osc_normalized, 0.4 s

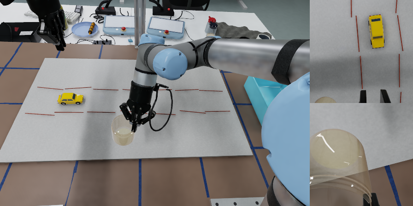R 343 18 126, -47 17 -86, -34 -94 0, 4. L 519 249 347, 0 0 -100, 100 -8 0, 18. Camera 4 2 711, 61 -9 -79, -5 -100 7

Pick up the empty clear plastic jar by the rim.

[0.001, 0.005, 0.025, 0.000, 0.000, 0.000, 1.00, -0.002, 0.002, 0.000, 0.000, 0.000, 0.000, 0.59]
